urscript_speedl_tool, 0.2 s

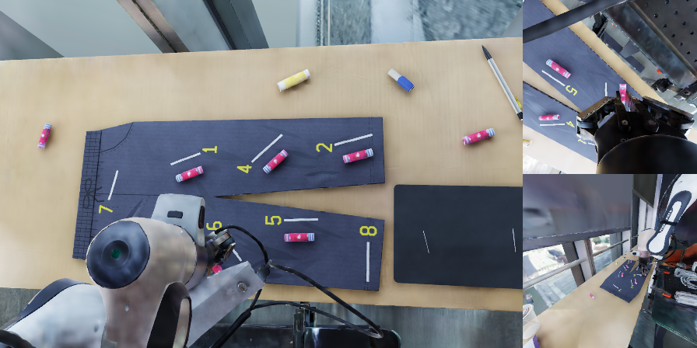R -227 816 -2, 1 100 -3, -78 -1 -63, 13. Camera 850, -17 97 18, 99 17 0

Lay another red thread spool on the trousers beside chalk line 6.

speedl(in_tool([0.001, 0.001, 0.007, 0.00, -0.01, 0.01]), a=5)
rq_move(254)
